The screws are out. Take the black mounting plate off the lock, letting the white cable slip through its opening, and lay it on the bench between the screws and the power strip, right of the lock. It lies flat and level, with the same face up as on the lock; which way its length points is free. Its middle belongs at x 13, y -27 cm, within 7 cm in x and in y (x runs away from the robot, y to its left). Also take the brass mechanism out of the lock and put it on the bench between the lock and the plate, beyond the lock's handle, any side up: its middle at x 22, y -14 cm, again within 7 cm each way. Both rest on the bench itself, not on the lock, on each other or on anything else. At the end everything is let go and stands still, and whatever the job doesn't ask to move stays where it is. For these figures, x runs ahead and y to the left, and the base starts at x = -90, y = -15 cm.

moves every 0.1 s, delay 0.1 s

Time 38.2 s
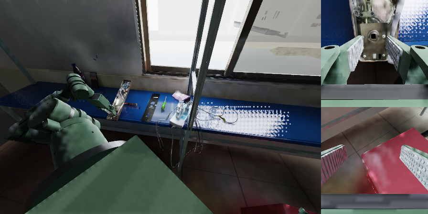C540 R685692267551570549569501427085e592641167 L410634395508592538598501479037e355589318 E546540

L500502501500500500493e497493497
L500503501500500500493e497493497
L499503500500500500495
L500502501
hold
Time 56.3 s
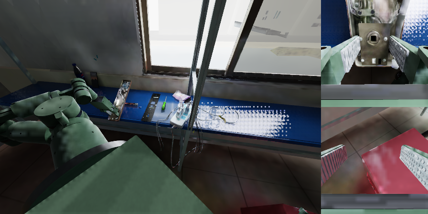C540 R686689264552570549568501427085e592637165 L415635395508592539599498483049e352567313 E546540

L500501501
L501501501
L501501500
L500501500
L500501500e499493498
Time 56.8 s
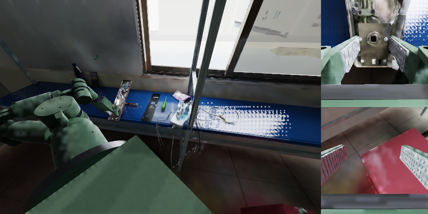C540 R686689264552570549568501427085e592637165 L415635396508592539599498483049e352566313 E546540

L501502500e499492499
L500501500
hold
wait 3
L500500500500500500493
L500500500500500500493
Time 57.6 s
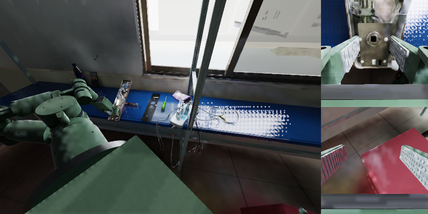C540 R686689264552570549568501427085e592637165 L415636396508592539599498483049e352564313 E546540

L500500500500500500493
hold
L500498500
L500496500
L500494500
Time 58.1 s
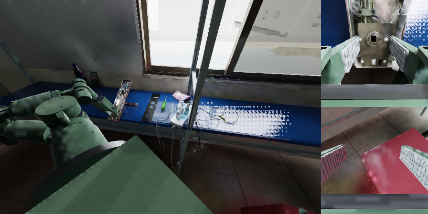C540 R686689264552570549568501427085e592637165 L415635396508592539599498483048e352564313 E546540

L501493500
L501496500e500495499
Le499495498
hold
hold
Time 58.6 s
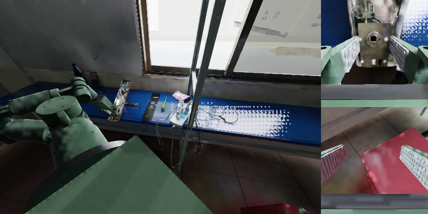C540 R686689264552570549568501427085e592637165 L415634395508592539599498483048e351563314 E546540

hold
L500494500
L500489499
L500481499
L500474498
L506470504499505501490
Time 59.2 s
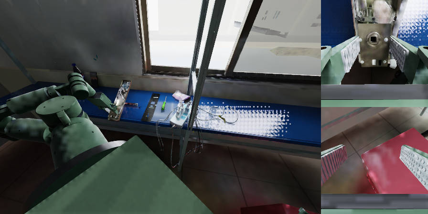C540 R686689264552570549568501427085e592637165 L415627395508592538599498484048e352564317 E546540

L512468510498509502490
L520468517497512503490
L524470522496515504490
L527470524496516504490
L527470524496516503490
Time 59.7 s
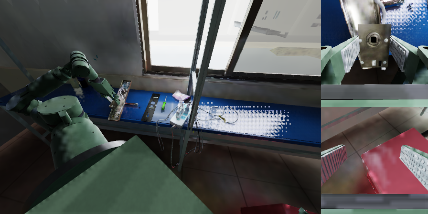C540 R686689264552570549568501427085e592637165 L422611403509595531593503464048e360564341 E546540

L528470524496516503490
L527470524496515503490
L528469523496516503490
L528469523496516503490
L517482513498509502490
